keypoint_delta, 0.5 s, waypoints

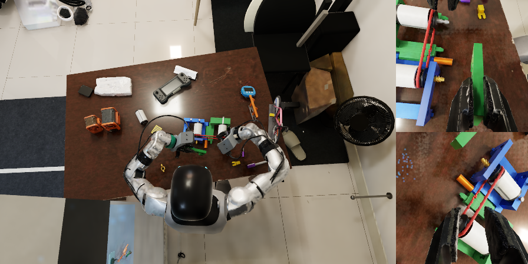R 89 970 278, -64 77 0, -46 -39 80, 26. L -37 966 231, 75 64 -13, -9 -9 -99, 12. Camera 1078, -1 95 31, 100 1 0

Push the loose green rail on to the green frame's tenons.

R499517479457461491483479497 L500495502501500515499498492
